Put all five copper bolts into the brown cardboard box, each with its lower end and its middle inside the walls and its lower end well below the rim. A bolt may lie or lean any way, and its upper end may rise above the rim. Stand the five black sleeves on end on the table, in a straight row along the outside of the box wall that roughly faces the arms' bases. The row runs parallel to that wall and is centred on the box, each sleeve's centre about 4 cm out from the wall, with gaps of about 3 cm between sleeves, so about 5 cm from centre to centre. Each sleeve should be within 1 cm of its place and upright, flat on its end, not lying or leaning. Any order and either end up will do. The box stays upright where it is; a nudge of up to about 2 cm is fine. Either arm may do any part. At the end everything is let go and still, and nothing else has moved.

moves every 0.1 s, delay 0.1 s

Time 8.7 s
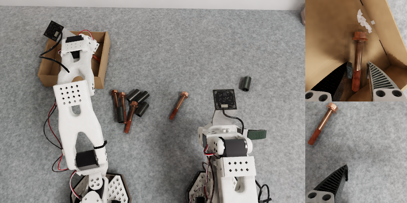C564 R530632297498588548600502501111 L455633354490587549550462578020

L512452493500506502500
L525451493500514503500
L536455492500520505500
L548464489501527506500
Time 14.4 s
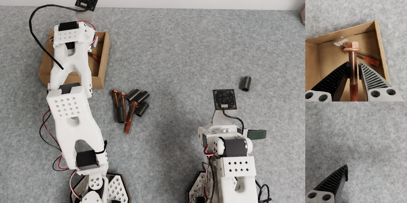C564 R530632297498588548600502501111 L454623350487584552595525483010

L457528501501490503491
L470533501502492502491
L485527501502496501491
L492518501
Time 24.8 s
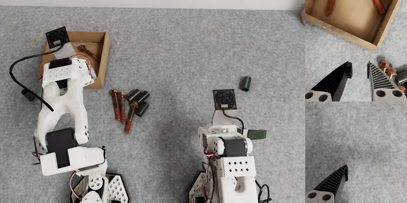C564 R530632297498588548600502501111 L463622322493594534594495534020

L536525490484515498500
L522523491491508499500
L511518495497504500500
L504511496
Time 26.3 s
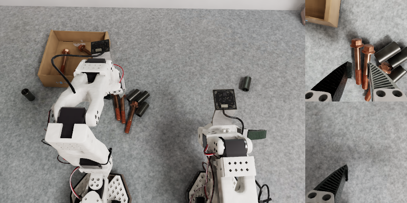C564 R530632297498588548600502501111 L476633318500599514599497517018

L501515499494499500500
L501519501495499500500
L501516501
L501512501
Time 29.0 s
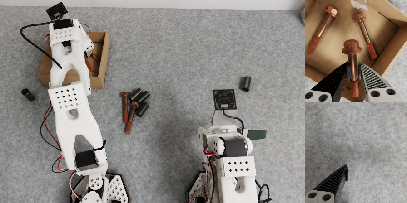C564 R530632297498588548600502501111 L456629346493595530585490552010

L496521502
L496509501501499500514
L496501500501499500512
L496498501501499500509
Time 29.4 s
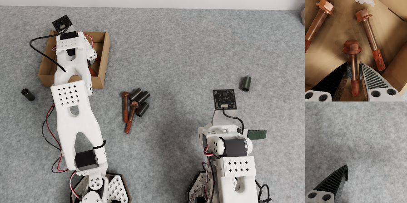C564 R530632297498588548600502501111 L455637346493595530584490553019

L497498500
L497497501
L497498500
L498499500
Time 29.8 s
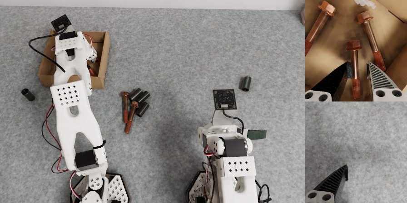C564 R530632297498588548600502501111 L455637347492595530584490553020

hold
L499498501
hold
hold
hold
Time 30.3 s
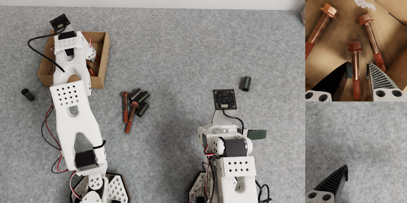C564 R530632297498588548600502501111 L455637347492595531584490553020

hold
L501491497
L501481496
L507469488500502500495
L512462480500504500495
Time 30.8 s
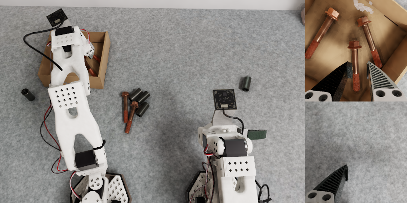C564 R530632297498588548600502501111 L455629345492595532584489553019

L523468473500510501500
L532479468499515502500
L538492464498519502500
L537499464499520502500
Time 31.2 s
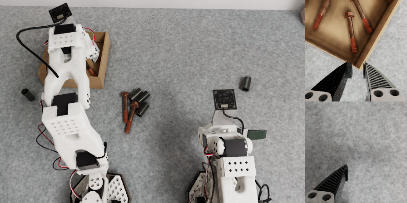C564 R530632297498588548600502501111 L466618332495594533592491539016

L536509462499521502500
L533515461500522502500
L526524467499518501500
L520530475499515501500
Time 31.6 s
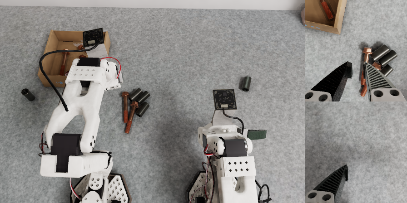C564 R530632297498588548600502501111 L478622318502594533599493515016

L512525487499510501500
L507519497499506501500
L504510500500503500500
L503504498
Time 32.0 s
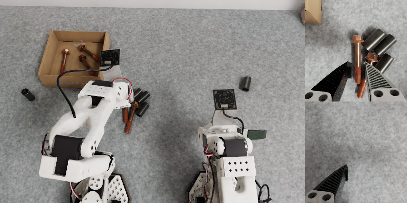C564 R530632297498588548600502501111 L482631314505594532600493505016

L502501499
hold
hold
hold
hold
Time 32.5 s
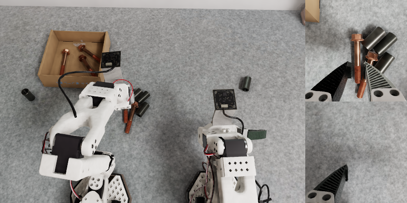C564 R530632297498588548600502501111 L482631314505594532600493504016

hold
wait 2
L500504501498500500500
L500507504497500500500
L501514504497499500500
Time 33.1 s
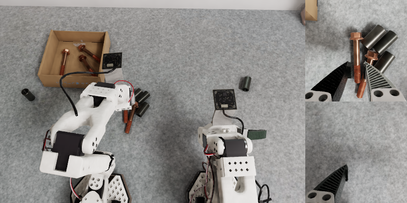C564 R530632297498588548600502501111 L482634314505596529600494503016

L502518506498499500500
L501516503
L501511504
L502506502500500500494
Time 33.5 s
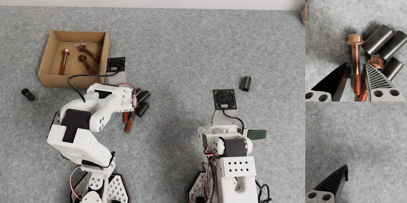C564 R530632297498588548600502501111 L483640315505596527600494503015

L502501501500501500494
L501499501500501500486
L500500501500499500489
L500500501500499500491
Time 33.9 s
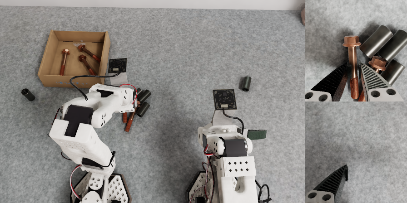C564 R530632297498588548600502501111 L483641315505596527600494502010

L500500501500499500491
L500500501500499500491
hold
L500491501
L500482502
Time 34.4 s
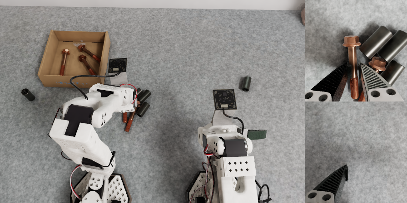C564 R530632297498588548600502501111 L483640315504597525600495502010

L495469516506504501491
L490460528509507503491
L481461539513508506491
L473467543514509508491
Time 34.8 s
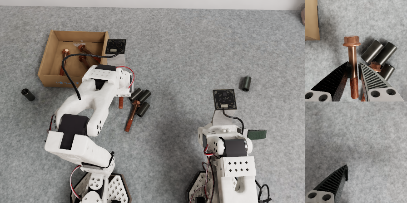C564 R530632297498588548600502501111 L480626325504593536600500491010

L465477541512509511491
L461482540513510513491
L454490536511507514491
L451495532510504514491
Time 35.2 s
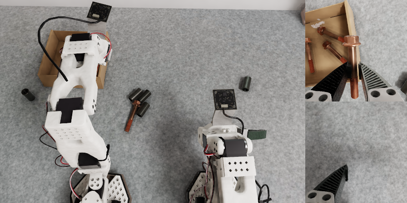C564 R530632297498588548600502501111 L465619341494586550595520477010

L451508524506496508491
L452519519503489503491
L466532508501491501491
L481537501501494501491
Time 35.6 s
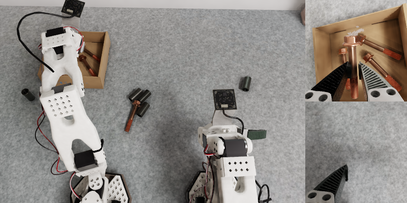C564 R530632297498588548600502501111 L447628349482583552595528488010

L492531497
L496523495
L496508497501499501514
L495501499501499501512
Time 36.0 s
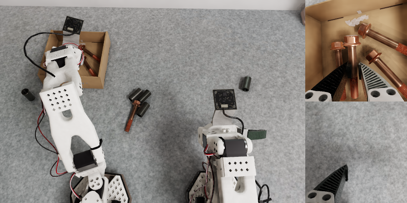C564 R530632297498588548600502501111 L446638348482584551595527488011

L495498500501499501509
L497498499
L497499499
L497499500
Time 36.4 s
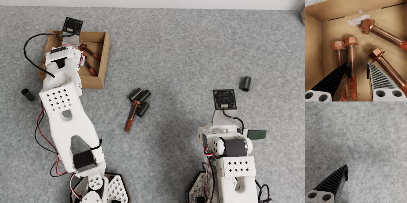C564 R530632297498588548600502501111 L446638348482584552595528489020

L496498500
L498499499
hold
hold
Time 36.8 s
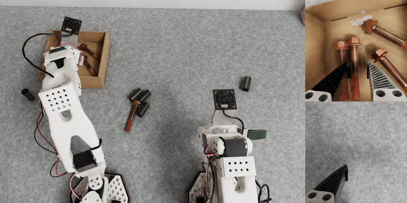C564 R530632297498588548600502501111 L445637349481583553595528489020

hold
hold
L501490498
L501480497
L512469492500499497500
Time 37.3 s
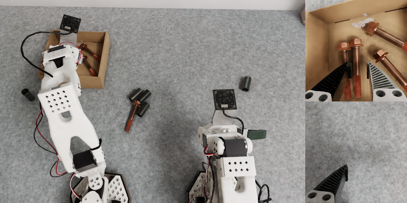C564 R530632297498588548600502501111 L445632349480581555595530490020

L523464485500499495500
L536473480501499493500
L548486476501501491500
L549496469500503491500
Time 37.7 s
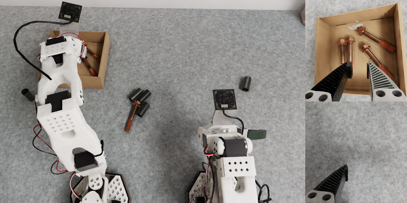C564 R530632297498588548600502501111 L457621340487583555598520492020

L546500467500504491500
L543506462499506492500
L540508459499508493500
L535512455498509494500
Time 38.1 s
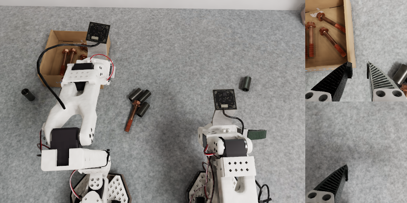C564 R530632297498588548600502501111 L475622325501583556598510484020

L530515454498510494500
L522518459499508495500
L515520464498508496500
L509518477498505498500
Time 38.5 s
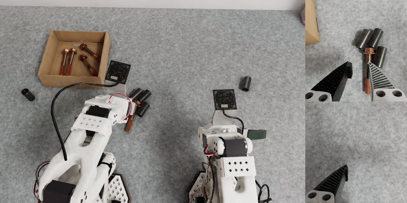C564 R530632297498588548600502501111 L484627310513582556596504473020

L505516489498503499500
L503508496
L502504497
L501501498
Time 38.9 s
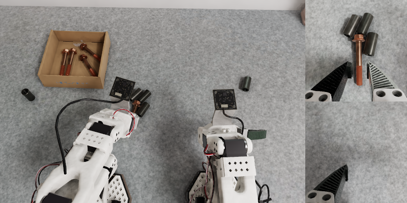C564 R530632297498588548600502501111 L486631306516582555595503469020

L501501498
L501501498
L501501498
hold
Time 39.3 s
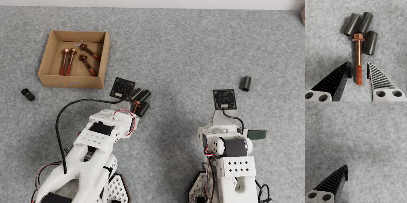C564 R530632297498588548600502501111 L486632306516582554595502469020

hold
hold
hold
L500504498498501501500
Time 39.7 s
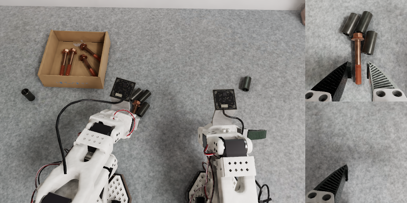C564 R530632297498588548600502501111 L486632305516583554595502469020

L499508496497501502500
L500515498497501502500
L501520502
L501518502
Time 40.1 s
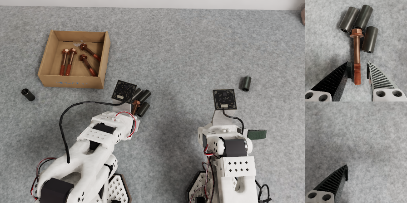C564 R530632297498588548600502501111 L486636305516584552595502468020

L500513502
L502506502500502501495
L503500502500503500495
L502500500500502501481
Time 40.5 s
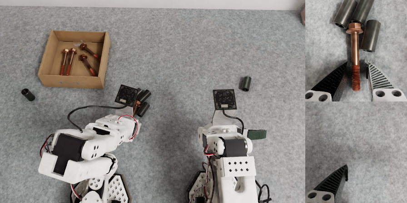C564 R530632297498588548600502501111 L487641305516585550594502467016

L501500501500501500484
L501500501500501500491
L500500500500501500491
L500500500500501500491
hold
L500496499
L500491498
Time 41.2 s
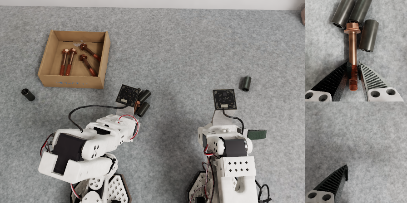C564 R530632297498588548600502501111 L487640305515586549594502467009

L499480506501500500491
L499470514502499501491
L495464530504496502491
L489463540504494503491
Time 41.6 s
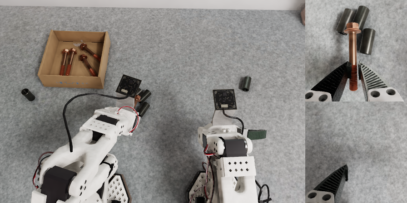C564 R530632297498588548600502501111 L487630310514586549594504466009

L481470543502492504491
L476476544502492504491
L470482543501492505491
L466486541501493506491
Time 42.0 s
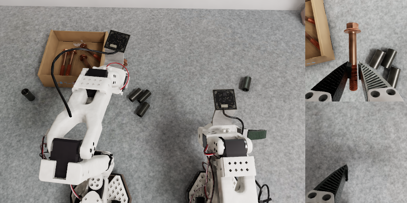C564 R530632297498588548600502501111 L478620327503587550596511476009

L460493537500494506491
L457497534500495507491
L455509528499496507491
L455519523499498507491
